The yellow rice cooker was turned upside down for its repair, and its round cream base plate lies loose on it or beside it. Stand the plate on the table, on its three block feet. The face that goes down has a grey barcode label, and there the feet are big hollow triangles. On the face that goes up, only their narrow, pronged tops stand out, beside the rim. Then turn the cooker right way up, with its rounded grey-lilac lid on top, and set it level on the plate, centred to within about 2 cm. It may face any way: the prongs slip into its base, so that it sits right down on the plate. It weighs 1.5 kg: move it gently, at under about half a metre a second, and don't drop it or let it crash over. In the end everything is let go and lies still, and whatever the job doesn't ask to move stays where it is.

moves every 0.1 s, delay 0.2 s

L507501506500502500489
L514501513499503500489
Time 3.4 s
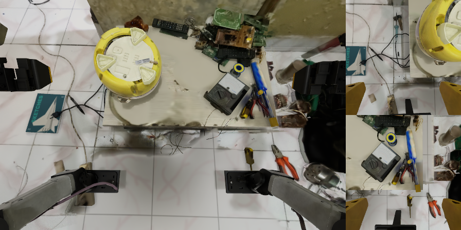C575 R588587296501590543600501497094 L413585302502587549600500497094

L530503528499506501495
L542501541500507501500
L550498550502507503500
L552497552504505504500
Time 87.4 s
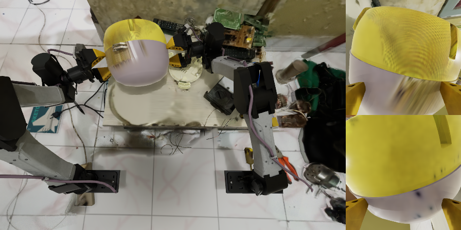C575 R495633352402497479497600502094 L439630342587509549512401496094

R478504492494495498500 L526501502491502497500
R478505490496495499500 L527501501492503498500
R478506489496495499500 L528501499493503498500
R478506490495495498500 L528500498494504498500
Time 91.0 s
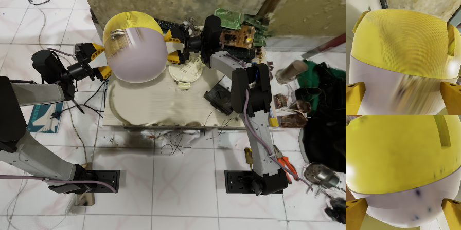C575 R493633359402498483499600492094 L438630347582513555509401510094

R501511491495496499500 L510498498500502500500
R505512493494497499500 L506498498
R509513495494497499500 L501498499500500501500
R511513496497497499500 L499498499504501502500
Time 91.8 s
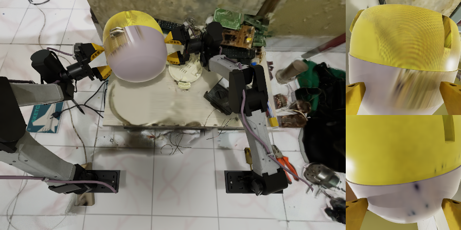C575 R493634357402496481496600497094 L437629346583512554511401503094

R515515503538499506500 L488519504533505518500
R516516503539500506500 L490522503533506518500
R516515504540500506500 L492522503533506518500
R517513505542501507500 L495523503535506518500
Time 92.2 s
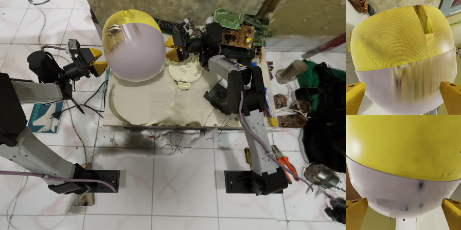C575 R493635358402496479490595530094 L433632347585507552526408470094

R517511504544500507500 L496524503536506518500
R516509504545500508500 L499527502534506518500
R516507503546500508500 L500527502534505517500
R515506503546500508500 L503526503537506518500
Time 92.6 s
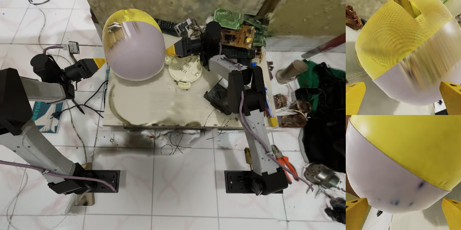C575 R494638359402497480485576563094 L432637348588504548537430439094

R515506503546500508500 L506527503536506517500
R514503503547500508500 L511526502538507516500
R514501503547499508500 L516524502539508516500
R513496503546499508500 L519523501534508514500
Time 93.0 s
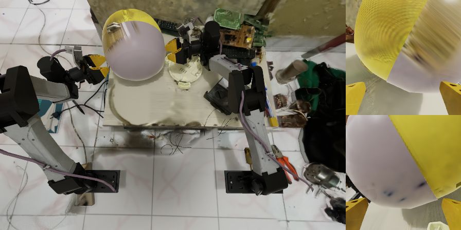C575 R494641359402499480481546587094 L432643349590501543541468415094

R512490503546499508500 L523520500533509513500
R512487503539499507500 L520515499527507510500
R512482503534499507500 L516514499520505507500
R512477504528500506500 L511512499511503504500
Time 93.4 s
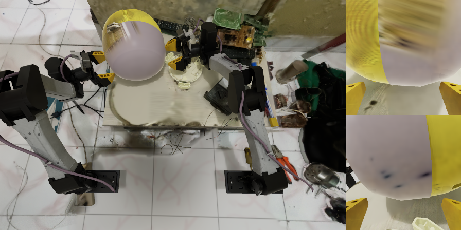C575 R494646359402502479480518596094 L436647349594500535535504406094

R512477504520500505500 L509511500505501502500
R512477504514500504500 L508511500
R512474504510499504500 L508510500
R512476504507499503500 L507510500
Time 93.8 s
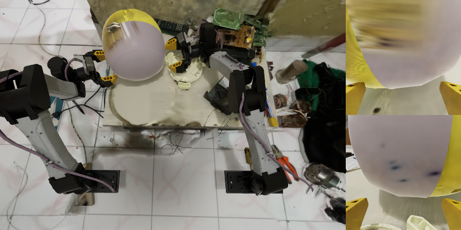C575 R494647359402503479479500598094 L437647349594499533532516407094

R512477503505499503500 L507510500
R511479502504499503500 L506510500497500499500
R508483501503499502500 L503508501
R504490498 L501503502
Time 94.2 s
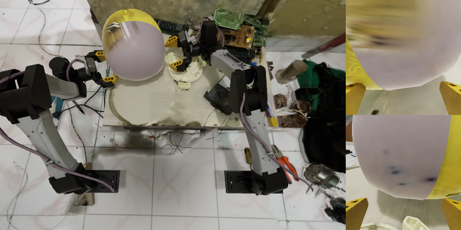C575 R496643360402503480480494598094 L438649349595500532531516406094

R501500497 L500499502
R499506497 L500498502
R499507498 L499498502
R499507499 L499499502
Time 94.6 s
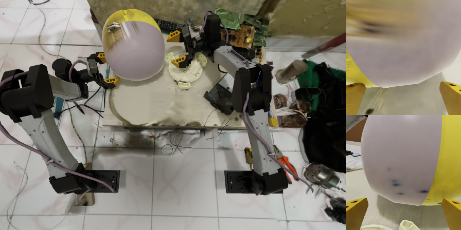C575 R497639360402502479479491597094 L439650349595500531531515406094

R499506499
R499506499
R499505499
R499505499
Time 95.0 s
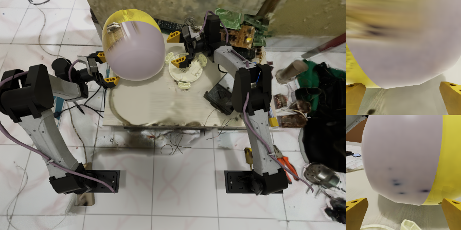C575 R497639360402502479479492597094 L439650349595500532532514406094

R500505500
R500505500
R500505500
R500505500
R500504500
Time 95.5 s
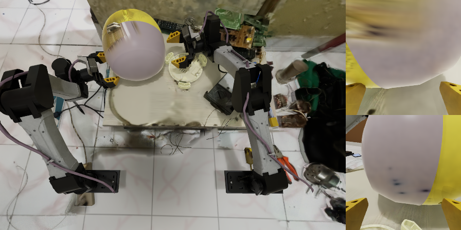C575 R497639360402502479479492597094 L439650349595500532532514406094

R500504500
R500504500
R500504500
R499504502 L499501501500499500500
R497503504498501499500 L497502502499499500500
R494502509497502500500 L498503505498499499500
R492500513495502500500 L499503508497499499500
R491500513490503499500 L500504510495498498500
R489500511486503498500 L501503510495499498500
R489500508486503498500 L502503508495499498500
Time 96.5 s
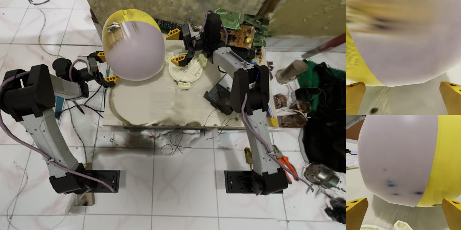C575 R497638363402501480480486597094 L438651351594499533533513406094

R489499506488503499500 L502503506495499498500
R488500503491502499500 L505500504497500499500
R487502502492502499500 L508498503499501499500
R484501498495501499500 L512494502501502500500
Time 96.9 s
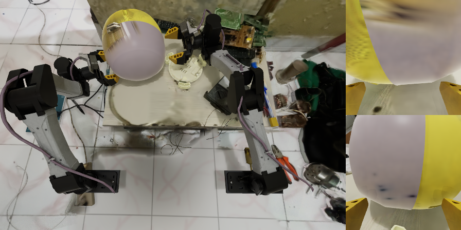C575 R495638364402500481481495598094 L438652353594499534534510406094

R481499495498499500500 L514491501501503500500
R479498493 L517487501502504500500
R479496492500498500500 L517484502504504501500
R477496491 L518483502504504501500
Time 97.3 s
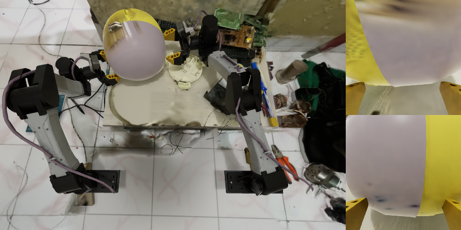C575 R492638363402500480480499598094 L440651353595499532532510406094

R474495489501498501500 L519481503505504501500
R472493488503497501500 L518478504506504501500
R471494486502497501500 L519476505506503501500
R468493485501496501500 L521475504507504501500
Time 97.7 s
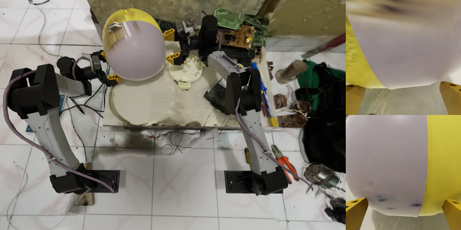C575 R492638363402500480480499598094 L441652352595499530530510405094

R468493484502496501500 L521474504507504501500
R466493483501495501500 L522473504507504501500
R464493482501495501500 L524472504508505501500
R464493482501495501500 L524472504508505501500
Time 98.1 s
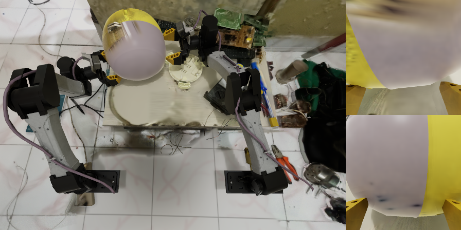C575 R492638363402499480480499598094 L441652353595499530530510405094

R465492482501495501500 L523472504508505501500
R464492481501495501500 L523473504508505501500
R464492481501495501500 L524473504507505501500
R464492481501495501500 L524473504507505501500
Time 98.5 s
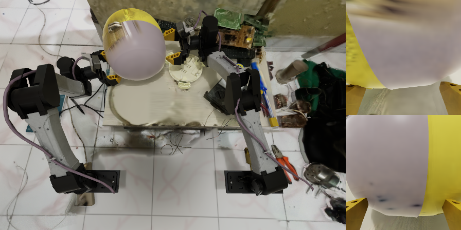C575 R492638363402499480480499598094 L441651353595499530530510405094

R464491481501495501500 L524473504508505501500
R464491481501495500500 L523473504508505501500
R464491481502495500500 L523473504507505501500
R463490481503495501500 L524474504507505501500
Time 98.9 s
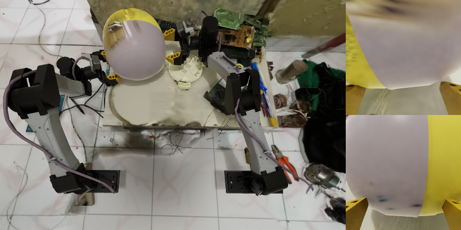C575 R492638363402499480480500598094 L441651353595499531530510405094

R463486482506495502500 L523475503507505501500
R463486482505495502500 L523475503507505501500
R463485481506495502500 L523475503507505501500
R463486481505495502500 L523475503507505501500
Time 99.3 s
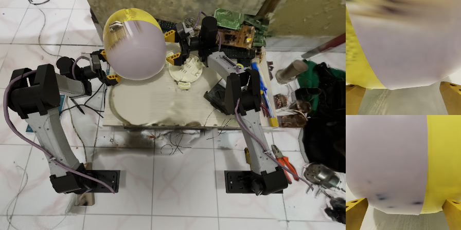C575 R492639363402500480480503598094 L441651353595499530530510405094

R460483479506495502500 L526472503508505502500
R457481477506494502500 L529469503508506502500
R453479475505493502500 L532464503511506502500
R451476472505492502500 L534457503514507502500
R449472471506493502500 L536453504513507502500
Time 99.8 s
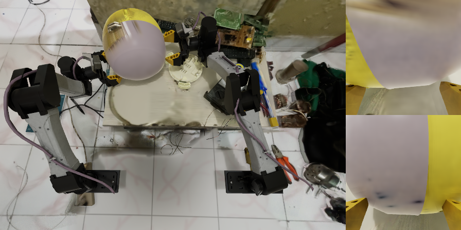C575 R492639363402500480480502598094 L441652353595500530530507405094

R446469470506493502500 L538450504513508502500
R446465470506493502500 L538446505513509502500
R446461469506494502500 L537442506514509502500
R448458468506494503500 L538440506515509502500
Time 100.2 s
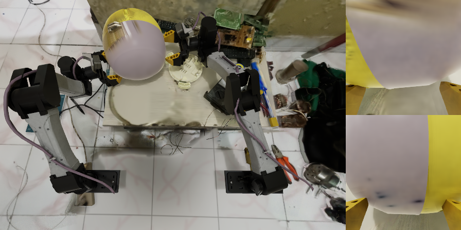C575 R492640363402500480480503598094 L441652353595500530530507405094

R449456467507494503500 L538438505515508502500
R450455464507493503500 L539438501516508502500
R452453463507493503500 L540438498516508502500
R454453459508492503500 L541439492516508502500
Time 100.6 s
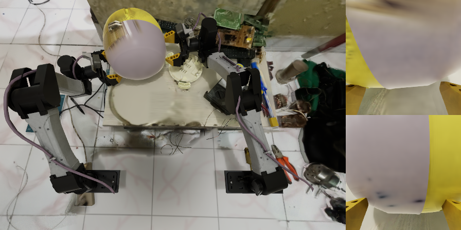C575 R492640363402500483483505598094 L441652353596500529529507405094

R456452456509490503500 L542440486516508503500
R458450454510490504500 L543443480515508503500
R459449453512489505500 L543446477516508503500
R458449456511489504500 L542450480516509503500
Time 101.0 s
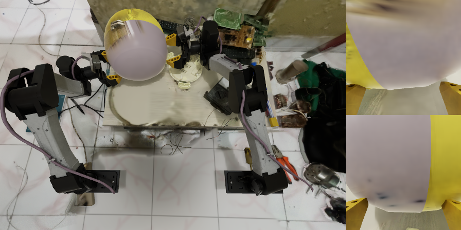C575 R493641359401500485485507599094 L442649350595500530530507405094

R457448459510489503500 L541454483514510502500
R454445464512489504500 L540455488514510502500
R453443466513489505500 L538454490514510502500
R452443467513489505500 L538455491513510502500
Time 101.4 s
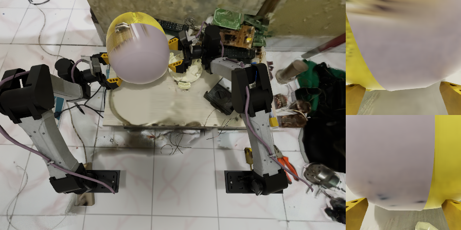C575 R495642356401501485485508599094 L443648347595500531531509405094

R453444467512489505500 L538455491512510502500
R453445467512489504500 L538456492512511502500
R452445467512489504500 L538456492512511502500
R452445467512489504500 L538456492513511502500
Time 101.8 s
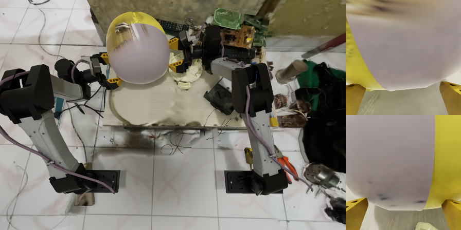C575 R495642356401500485485507599094 L443648347595500531531510406094

R452444467513489505500 L537456492513510502500
R452444467513489505500 L537456492513511502500
R453438465513489505500 L538454490514510502500
R454434463513489504500 L538452487514510503500
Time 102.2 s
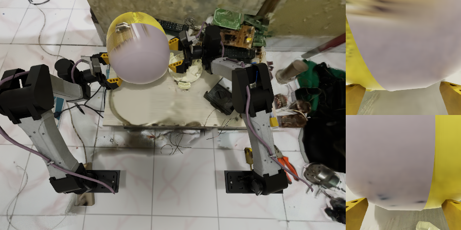C575 R495642356401501485485508599094 L443648347595500531531509405094

R457431458513488504500 L539451480514510503500
R459428454515488505500 L539450474517510504500
R464432445517487506500 L540453463518511504500
R467439438516486506500 L541458453517511504500
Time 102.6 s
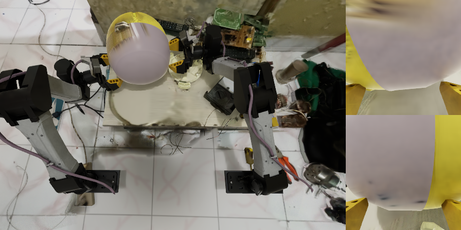C575 R496639354401501485485510598094 L444646344594501533533508406094

R469447434514486505500 L539463446516512504500
R471454432512486504500 L537465442516513504500
R471458432512486504500 L534464441516514503500
R472460433512486505500 L532464439518515503500
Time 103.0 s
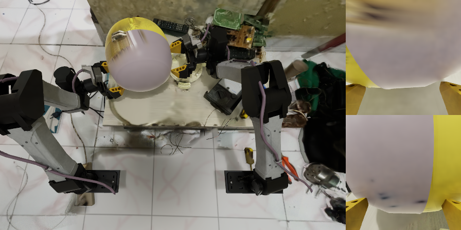C575 R498635343401501483484507598094 L447646331593504537536507407094

R473463434512486505500 L529465439517515503500
R473466435509487503500 L528466438516516502500
R473470438507487502500 L526468440516516501500
R473472440510488503500 L524471442517517501500
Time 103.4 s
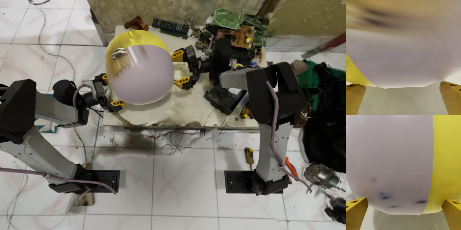C575 R500634330402500481481503598094 L450645317592508539539508408094

R472474445510488504500 L522472446516518500500
R472477449510488504500 L521471450516518500500
R471477456508489503500 L520470456515519498500
R471475460507489503500 L519470460514519497500
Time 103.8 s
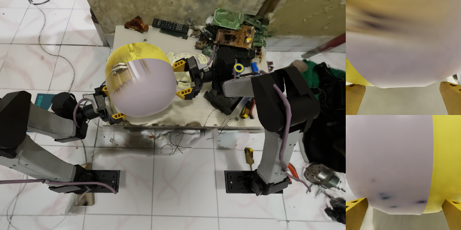C575 R501634320402500478478500598094 L451645306590511542541510409094

R470474465508490503500 L519470466514520497500
R470474467507490503500 L518469468513520496500
R470474469507490503500 L519469471513520496500
R470474471508490503500 L519470472513521495500
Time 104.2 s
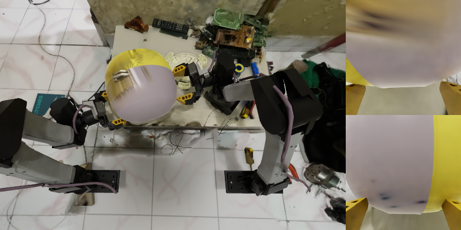C575 R501634316403501478478501597094 L451645302590512542541509409094

R470474472507490503500 L519470473513521495500
R470474472508490503500 L519470473513521495500
R470474472507490503500 L519470473513521495500
R470474472507490503500 L519470473513521495500
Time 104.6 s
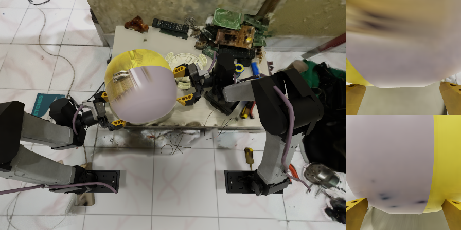C575 R501634316403501478478501597094 L451645302590512542541510409094

R470474472507490503500 L519470473513521495500
R470474472507490503500 L519471473513521495500
R470474472507490503500 L519470474513521495500
R470474472507490503500 L519470474513521494500
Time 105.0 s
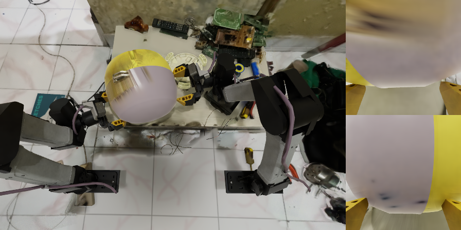C575 R501634316403501478478501597094 L451645301590513542541510409094

R470474472507490503500 L519470474513521494500
R470474472507490503500 L519471474512521494500
R470475472507490503500 L519474473510521494500
R470475472507490503500 L519474473510521494500
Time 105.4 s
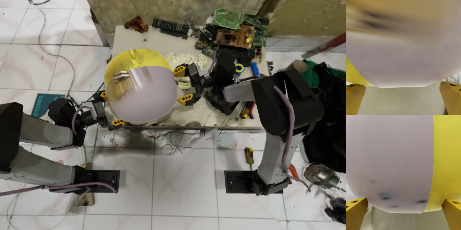C575 R501634316403500478478500597094 L451644302590512543541513410094

R470475472506490502500 L519476472509521495500
R470476472506490502500 L520478472508521495500
R470474473508490503500 L520476474510521495500
R470472473510490504500 L520472475513521495500
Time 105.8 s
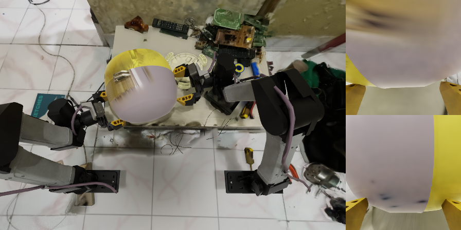C575 R501635315403501477477504597094 L451645301590512542542509410094

R470472473509490504500 L520473475512521495500
R470473473509490504500 L520473474512521495500
R470474473508490503500 L520473474511521495500
R471476473507490503500 L520473474511521495500
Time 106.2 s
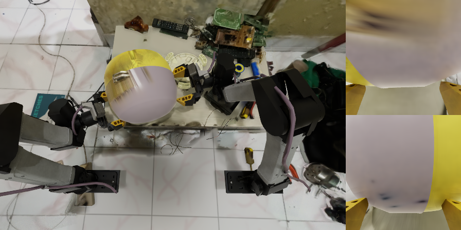C575 R501634315403501477477501597094 L451644301590512543542512410094

R471475473508490503500 L520473474511521495500
R471475474508490503500 L520471475512521495500
R471475474508490503500 L520470475513521494500
R471473474509490504500 L520469476514521494500
